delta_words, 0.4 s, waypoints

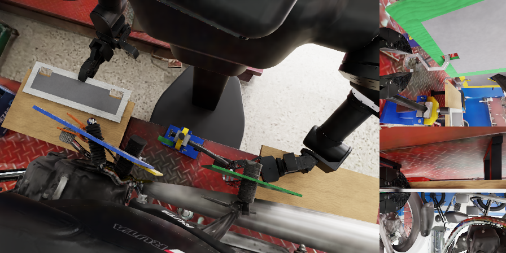R -395 811 321, -47 -1 -88, 0 -100 1, 5. L 127 780 -29, -97 19 -15, -13 15 98, 33. Camera 926, 0 99 17, 100 0 0

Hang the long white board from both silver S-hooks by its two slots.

R right 0 close 5 L left 1 up 2 tipaway 0 close 33
